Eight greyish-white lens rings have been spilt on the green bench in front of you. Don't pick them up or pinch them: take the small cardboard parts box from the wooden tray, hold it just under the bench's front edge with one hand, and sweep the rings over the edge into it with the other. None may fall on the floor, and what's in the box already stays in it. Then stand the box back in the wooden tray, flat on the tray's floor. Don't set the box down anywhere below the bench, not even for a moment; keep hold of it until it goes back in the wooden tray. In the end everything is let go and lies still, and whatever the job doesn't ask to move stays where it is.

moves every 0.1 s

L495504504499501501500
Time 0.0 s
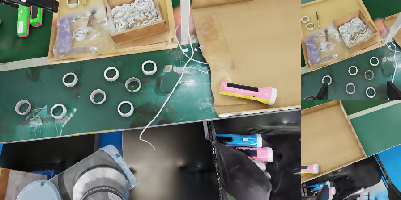C565 R611589293516589544595498470087 L433588344513588546596500472087

L481514513497503503500
L460531527494507507500
L435553541490512511500
L412577550487516514500
L425567541488514512500
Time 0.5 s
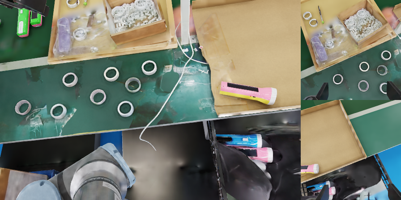C565 R611589293516589544595498470087 L420598353510592538593505464087

L413584541486517513500
L404600537483521513500
L422583527486517510500
L414600523484521510500
L413611514482523509500
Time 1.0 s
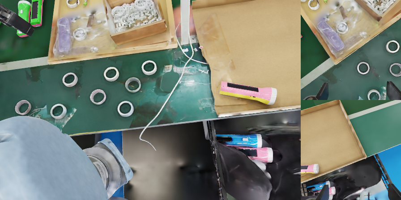C565 R611589293516589544595498470087 L394625363504597522584509446087

L431590509485518506500
L430598502484520505500
L436596496484520504500
L442592492485519503500
L454576491488516502500
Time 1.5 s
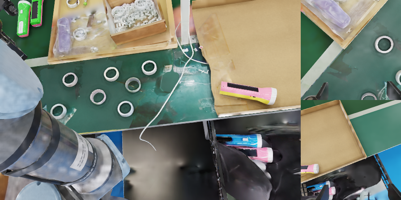C565 R611589293516589544595498470087 L373653364501600506570503429087

L470553493492511501500
L482532495495506501500
L491517497498503500500
L495508498
L498504499
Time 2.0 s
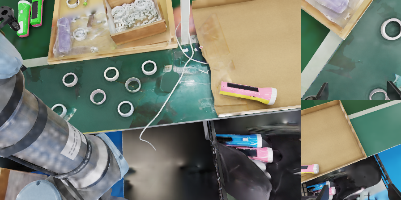C565 R611589293516589544595498470087 L367664363500600500564500424087

L499502499
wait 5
R499500502
R496500508500501501500
R490499517500503503500
R483499529500505505500
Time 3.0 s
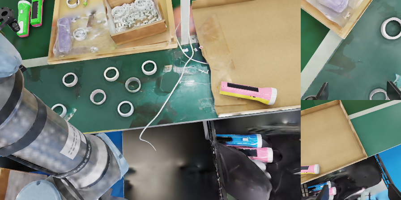C565 R610589295515589543595499469087 L367664363500600500564500424087

R475499541500508508500
R466500552499510510500
R456503563498512512500
R446506572498514513500
R435509580497516514500
